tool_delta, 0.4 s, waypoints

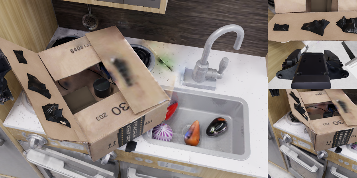R -248 401 312, -7 98 21, 52 21 -83, 53. Camera 624, 0 80 60, 100 0 0

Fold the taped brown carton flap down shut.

R550503507499502500501
